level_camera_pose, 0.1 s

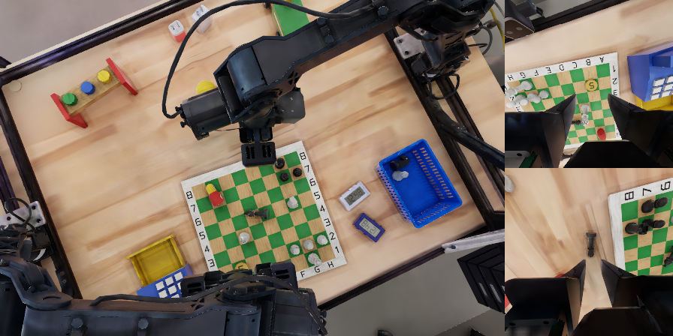R 1 631 160, 0 100 0, 9 0 -100, 22. L -22 618 -133, 0 100 0, -99 0 -15, 48. Camera 704, 0 99 11, 100 0 0
R500658290500600500509500400022 L495655217500600500401500485048

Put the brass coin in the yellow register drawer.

L494660217500600501401500485049
